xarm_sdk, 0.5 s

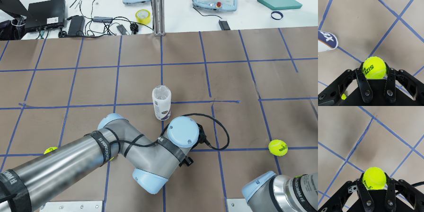R 361 -856 89, -1 0 -100, 59 -81 0, 66. L 294 -55 75, 0 0 -100, -81 -59 0, 65. Camera 178 -12 791, 41 3 -91, -2 -100 -4
right.set_servo_cartesian([361.3, -856.3, 89.4, -179.9, 0.3, 36.3])
right.set_gripper_position(645)
left.set_servo_cartesian([294.1, -54.8, 74.7, 180.0, 0.2, -53.8])
left.set_gripper_position(634)

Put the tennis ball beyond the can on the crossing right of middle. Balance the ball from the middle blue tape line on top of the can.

right.set_servo_cartesian([344.1, -666.5, 105.6, -180.0, 0.3, 36.3])
right.set_gripper_position(254)
left.set_servo_cartesian([357.6, -38.7, 185.3, 180.0, 0.0, -53.8])
left.set_gripper_position(242)
